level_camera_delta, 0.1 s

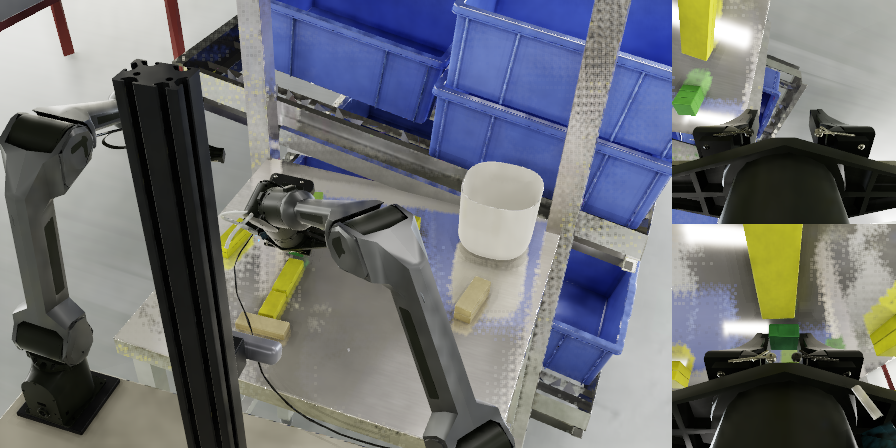R -74 856 1027, 15 81 56, -95 -4 31, 26. L -279 782 1136, 3 91 41, -100 0 7, 54. Camera 887, 0 62 78, 100 1 0

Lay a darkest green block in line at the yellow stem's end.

R505510492497501495489 L500500500500500500499
